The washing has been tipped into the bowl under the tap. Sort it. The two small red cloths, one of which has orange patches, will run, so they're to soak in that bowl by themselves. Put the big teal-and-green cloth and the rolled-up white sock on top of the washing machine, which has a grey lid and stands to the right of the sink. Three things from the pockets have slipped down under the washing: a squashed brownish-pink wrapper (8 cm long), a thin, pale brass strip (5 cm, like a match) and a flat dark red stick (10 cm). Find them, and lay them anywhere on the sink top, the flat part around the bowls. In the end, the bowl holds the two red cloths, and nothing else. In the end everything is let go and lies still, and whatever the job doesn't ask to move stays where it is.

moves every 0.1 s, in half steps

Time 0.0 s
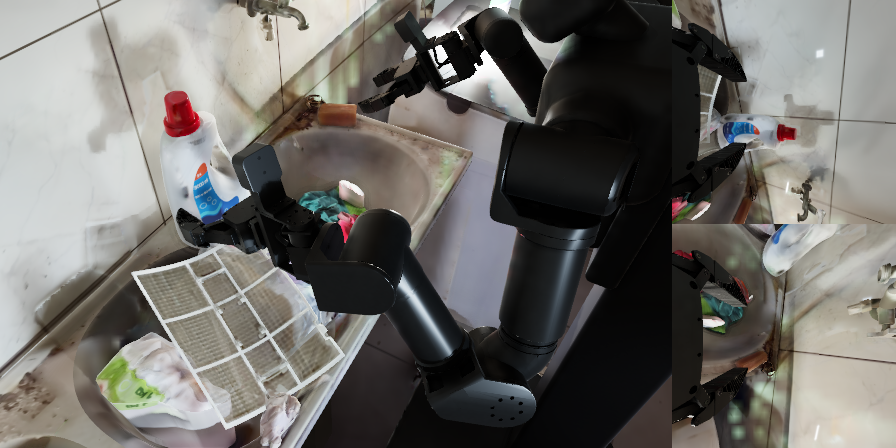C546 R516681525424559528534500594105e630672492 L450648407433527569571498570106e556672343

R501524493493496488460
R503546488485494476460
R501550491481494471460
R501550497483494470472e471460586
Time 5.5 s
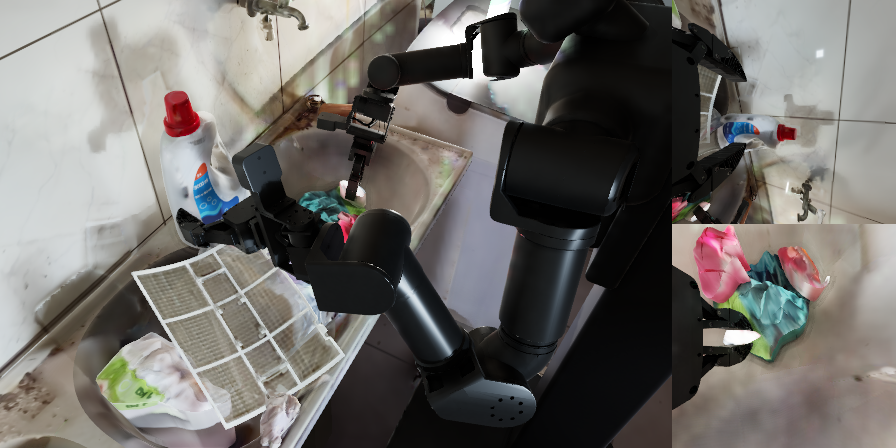C546 R512748510481597482525522594021e589646516 L450648407433527569571498570106e556672343

R501502497499500498480
R501500497500498500480
hold
hold
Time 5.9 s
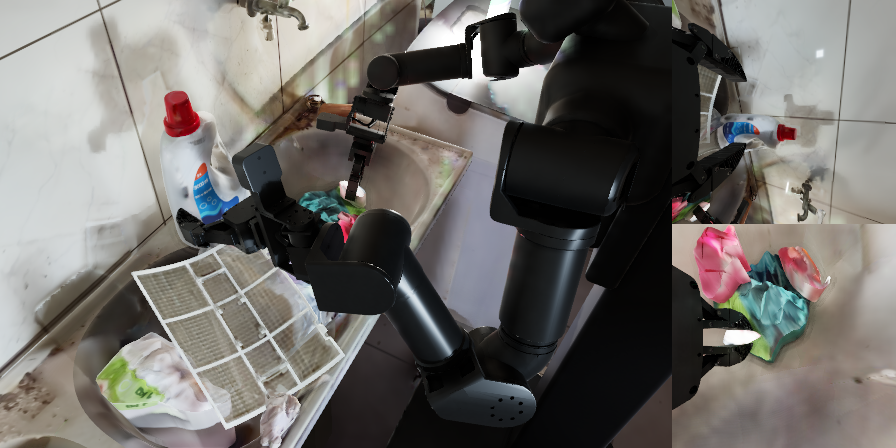C546 R512748510482597482524522595021e589646516 L450648407433527569571498570106e556672343

hold
hold
hold
hold
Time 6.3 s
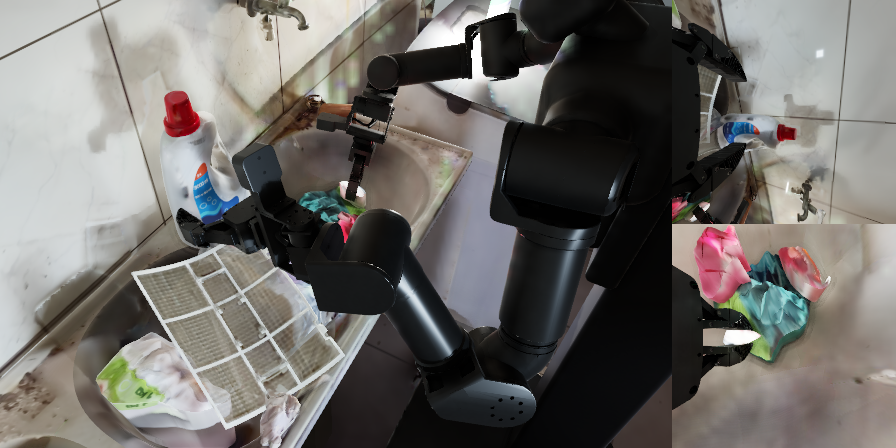C546 R512748510482597482524522595021e589646516 L450648407433527569571498570106e556672343

hold
hold
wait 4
R503452503
R508406508
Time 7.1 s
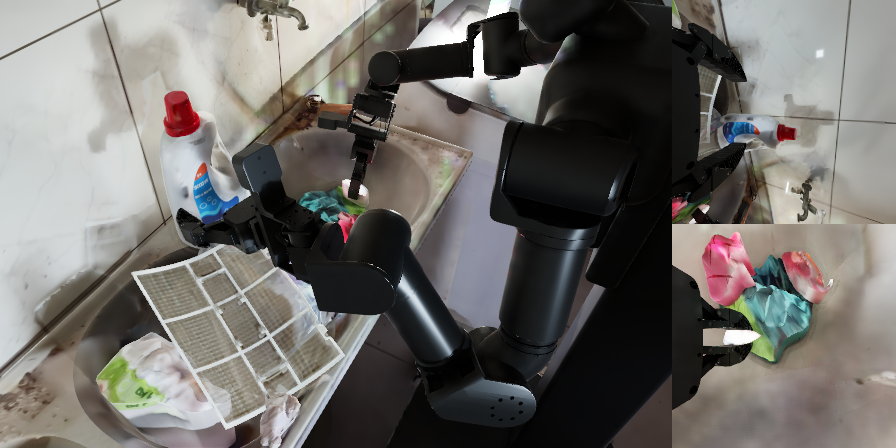C546 R514743510483597482524522595021e591646517 L450648407433527569571498570106e556672343

R501376519
R504376520
R519386529501506502490
R532396539504512500490
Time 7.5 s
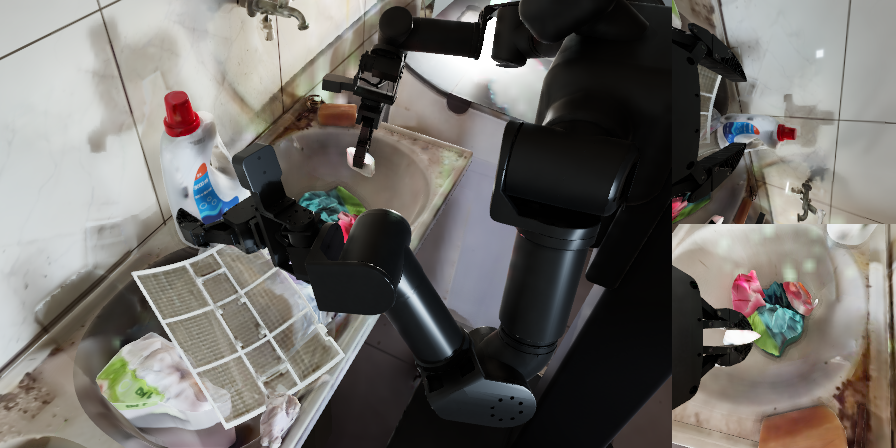C546 R516722512483597482525522594021e596642523 L450648407433527569571498570106e556672343

R543418545508518499490e563468545
R547436543512522497490e570464547
R553450547513522495490
R547456539509518496490
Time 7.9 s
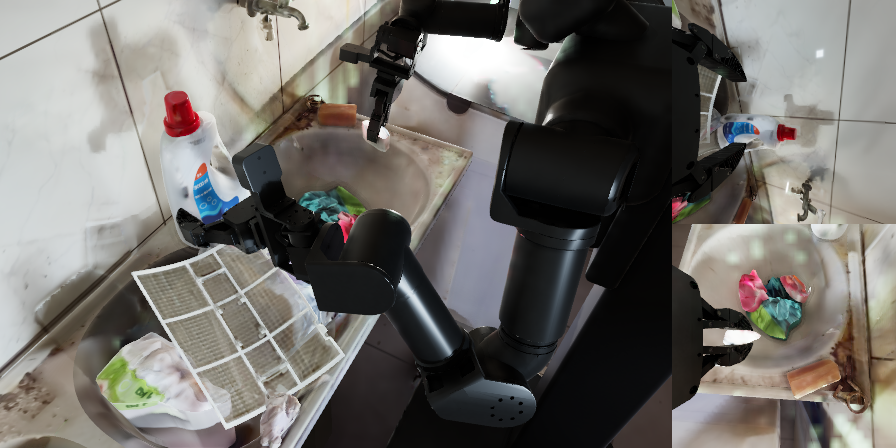C546 R526706521483598492541515590021e610636531 L450648407433527569571498570106e556672343

R547460539509518496490
R547458539509518496490
R548458541508518499490
R546460541508518499490e556450524
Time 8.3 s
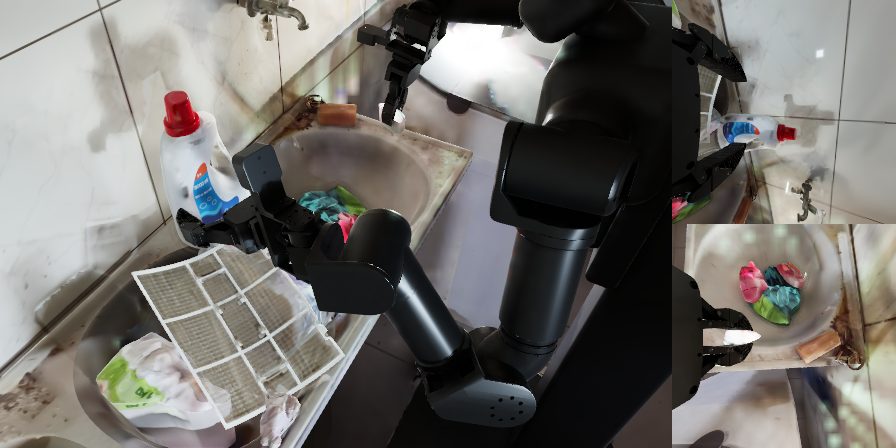C546 R536699529486599499553509584021e621631535 L450648407433527569571498570106e556672343

R548464543509518496490e553444523
R549464544509516496490
R552468545509516496490
R553472547510518498490
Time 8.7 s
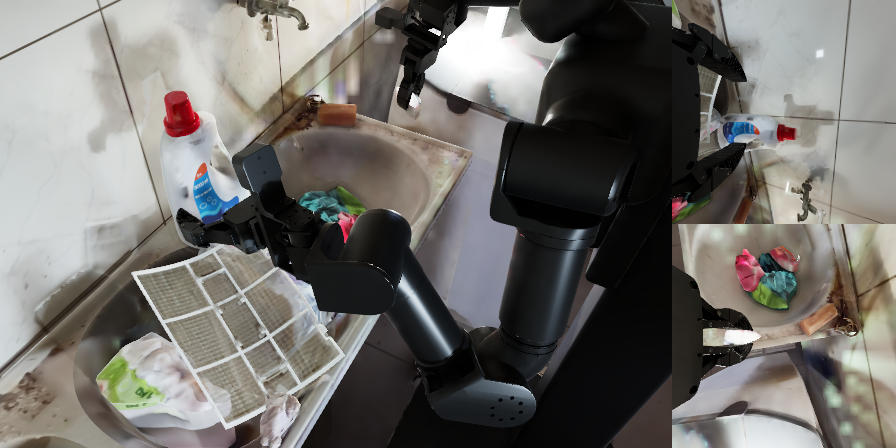C546 R547693537489599506563502577021e631621538 L450648407433527569571498570106e556672343

R552478545503516497490
R552480545498514496490
R551484550497514497490
R554486551496514495490
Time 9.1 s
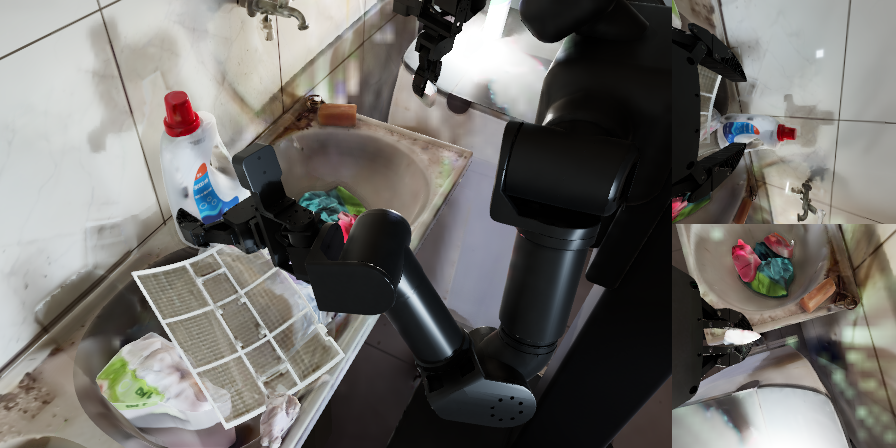C546 R556690545492600506570501571021e639615539 L450648407433527569571498570106e556672343

R555490553496512495490
R552492552497512497490
R553496554497512497490
R552498552496512495490
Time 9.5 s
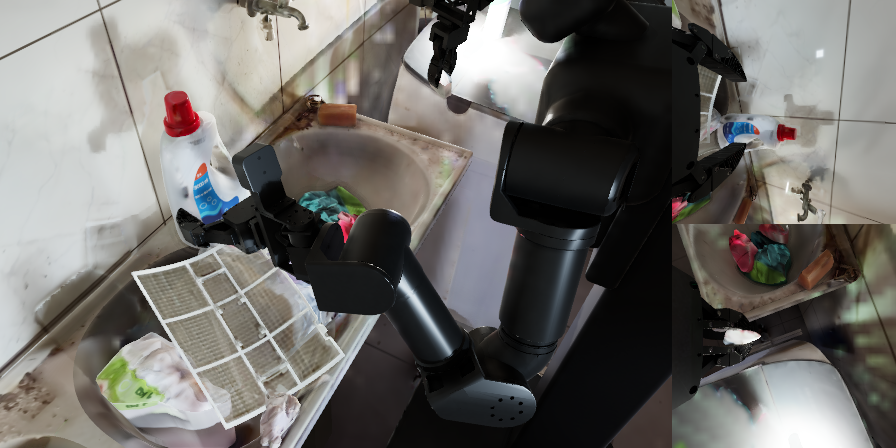C546 R568689556496600503576501565021e644610538 L450648407433527569571498570106e556672343

R554500551494512496490
R554500551495512498490
R555502553497514497490
R555502553496512495490
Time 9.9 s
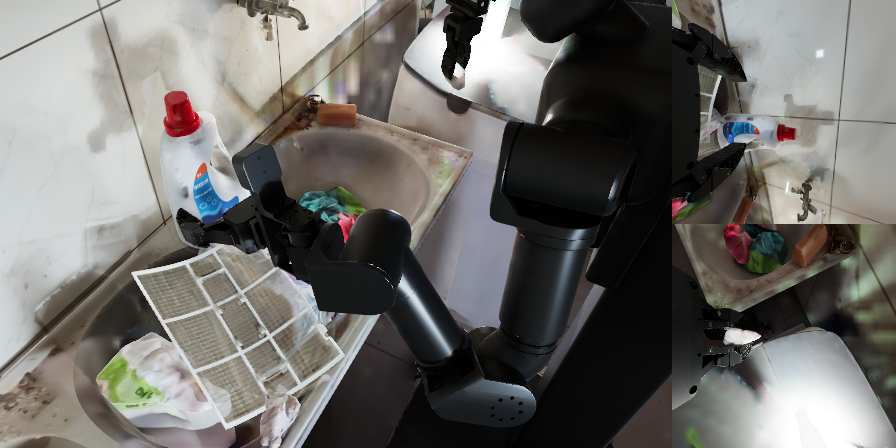C546 R579690565499600499581501559021e647608538 L450648407433527569571498570106e556672343

R556502550496512495490
R551500550497512497490
R551500550497514497490
R550500553494514496490
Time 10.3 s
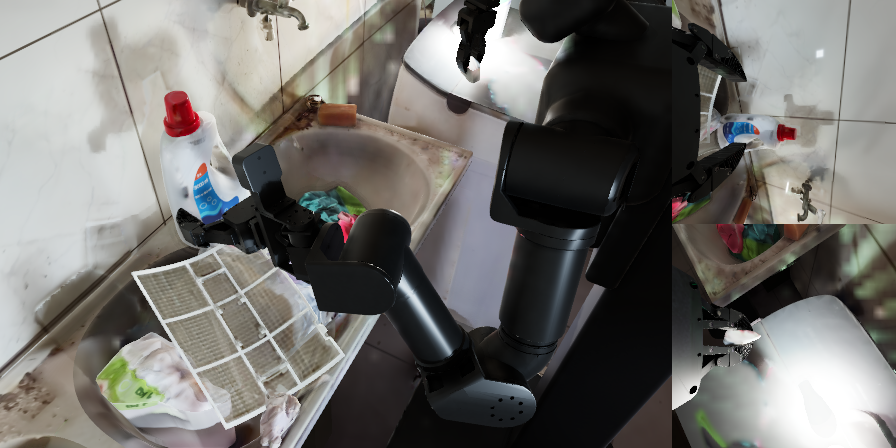C546 R591691575503600495586500552021e646608538 L450648407433527569571498570106e556672343

R527500532497508499490
R517512525498506501490
R519518525498506501490
R520520526497506499490
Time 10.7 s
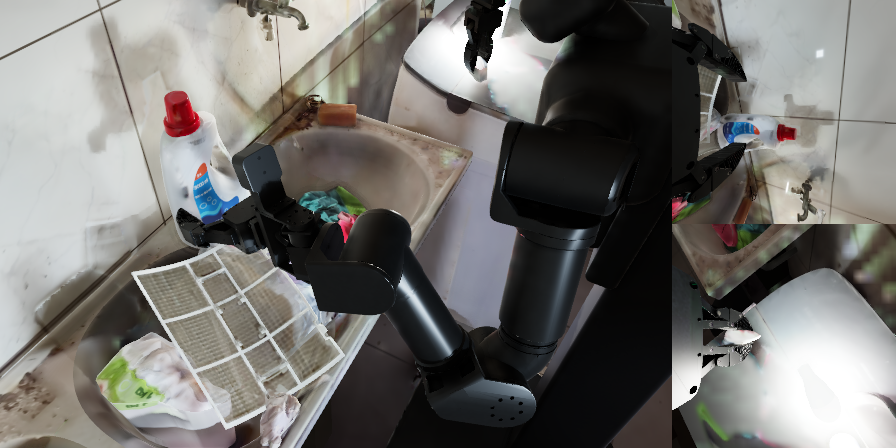C546 R597694580504600493588499548021e643611538 L450648407433527569571498570106e556672343

R507508517
R498510510499504503490
R500514511e492498501
R501516508
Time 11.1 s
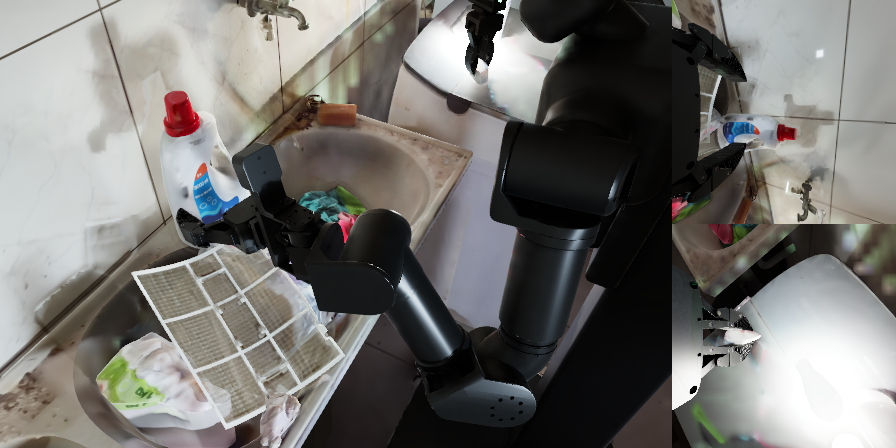C546 R598698582504600492589500546021e640613539 L450648407433527569571498570106e556672343

R501510508
R499510507500502500490
R499508507
R499508507
